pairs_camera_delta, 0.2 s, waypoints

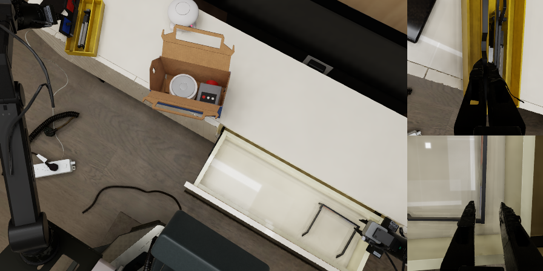R 457 264 869, -40 -21 89, 54 -84 5, 26. L -417 -345 868, 37 -33 87, 92 2 -39, 5. Camera 869, 0 -18 -98

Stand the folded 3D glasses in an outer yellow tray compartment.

R: position x=-18 y=-7 z=+26 rotation rx=-1.7 ry=-1.2 rz=-0.3 grip=+1 | L: position x=+0 y=+3 z=+13 rotation rx=-0.4 ry=+0.0 rz=+0.0 grip=-5
